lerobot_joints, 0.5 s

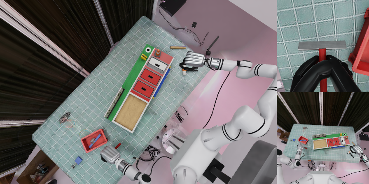R joints -3 -55 30 -90 -123 50 26, 332 -363 166, 6 60 -80, 91 30 29, 0, tips -17 96 110, -40 97 142, -31 77 82, -45 76 74, -65 69 67. L joints -55 -85 12 -114 16 91 69, 355 327 68, -2 13 -99, 99 -16 -4, 12, tips 17 98 112, 45 108 140, 39 79 96, 49 70 65, 58 73 48. Camera 351 26 1123, 10 -11 -99, -77 -63 -1
{"right_j1.pos": -2.9, "right_j2.pos": -55.2, "right_j3.pos": 30.2, "right_j4.pos": -90.4, "right_j5.pos": -123.2, "right_j6.pos": 49.8, "right_j7.pos": 26.3, "right_grip.pos": 0, "right_thumb_x.pos": -17.3, "right_thumb_y.pos": 96.0, "right_thumb_z.pos": 109.5, "right_index_x.pos": -40.2, "right_index_y.pos": 96.9, "right_index_z.pos": 142.4, "right_middle_x.pos": -30.6, "right_middle_y.pos": 76.6, "right_middle_z.pos": 82.2, "right_ring_x.pos": -44.6, "right_ring_y.pos": 76.2, "right_ring_z.pos": 73.8, "right_little_x.pos": -64.6, "right_little_y.pos": 69.5, "right_little_z.pos": 67.2, "left_j1.pos": -55.1, "left_j2.pos": -85.1, "left_j3.pos": 11.8, "left_j4.pos": -114.3, "left_j5.pos": 16.5, "left_j6.pos": 90.8, "left_j7.pos": 69.5, "left_grip.pos": 12, "left_thumb_x.pos": 16.9, "left_thumb_y.pos": 97.7, "left_thumb_z.pos": 112.3, "left_index_x.pos": 45.1, "left_index_y.pos": 107.7, "left_index_z.pos": 140.0, "left_middle_x.pos": 39.4, "left_middle_y.pos": 79.5, "left_middle_z.pos": 95.5, "left_ring_x.pos": 49.2, "left_ring_y.pos": 69.5, "left_ring_z.pos": 65.0, "left_little_x.pos": 58.3, "left_little_y.pos": 73.3, "left_little_z.pos": 48.3}

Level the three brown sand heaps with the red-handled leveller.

{"right_j1.pos": -2.9, "right_j2.pos": -55.2, "right_j3.pos": 30.2, "right_j4.pos": -90.4, "right_j5.pos": -123.2, "right_j6.pos": 49.8, "right_j7.pos": 26.3, "right_grip.pos": 0, "right_thumb_x.pos": -17.5, "right_thumb_y.pos": 95.9, "right_thumb_z.pos": 109.8, "right_index_x.pos": -40.0, "right_index_y.pos": 96.1, "right_index_z.pos": 141.9, "right_middle_x.pos": -30.6, "right_middle_y.pos": 76.6, "right_middle_z.pos": 82.2, "right_ring_x.pos": -44.6, "right_ring_y.pos": 76.2, "right_ring_z.pos": 73.8, "right_little_x.pos": -64.5, "right_little_y.pos": 69.5, "right_little_z.pos": 67.1, "left_j1.pos": -49.0, "left_j2.pos": -91.9, "left_j3.pos": 16.6, "left_j4.pos": -103.5, "left_j5.pos": 21.5, "left_j6.pos": 92.7, "left_j7.pos": 67.3, "left_grip.pos": 0, "left_thumb_x.pos": 17.0, "left_thumb_y.pos": 97.6, "left_thumb_z.pos": 112.6, "left_index_x.pos": 45.1, "left_index_y.pos": 107.1, "left_index_z.pos": 139.8, "left_middle_x.pos": 39.4, "left_middle_y.pos": 79.5, "left_middle_z.pos": 95.5, "left_ring_x.pos": 49.1, "left_ring_y.pos": 69.5, "left_ring_z.pos": 64.8, "left_little_x.pos": 58.3, "left_little_y.pos": 73.3, "left_little_z.pos": 48.3}
